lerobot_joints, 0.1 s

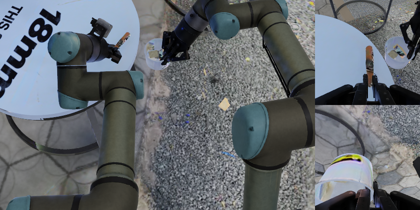R joints 89 -58 76 -88 -54 -118, 625 30 479, -27 60 -76, -93 -38 3, 7. L joints 80 -79 102 -142 -108 213, 653 192 564, 40 -38 -83, -72 -69 -3, 10. Camera 2 173 1655, 37 -7 -93, -19 -98 0
{"right_j1.pos": 88.7, "right_j2.pos": -57.8, "right_j3.pos": 75.6, "right_j4.pos": -88.3, "right_j5.pos": -53.5, "right_j6.pos": -118.4, "right_grip.pos": 8, "left_j1.pos": 80.1, "left_j2.pos": -79.0, "left_j3.pos": 101.8, "left_j4.pos": -142.5, "left_j5.pos": -107.9, "left_j6.pos": 212.8, "left_grip.pos": 11}

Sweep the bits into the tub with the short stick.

{"right_j1.pos": 88.6, "right_j2.pos": -58.5, "right_j3.pos": 74.1, "right_j4.pos": -86.2, "right_j5.pos": -53.5, "right_j6.pos": -118.4, "right_grip.pos": 0, "left_j1.pos": 80.6, "left_j2.pos": -79.5, "left_j3.pos": 102.5, "left_j4.pos": -143.1, "left_j5.pos": -107.1, "left_j6.pos": 211.4, "left_grip.pos": 0}
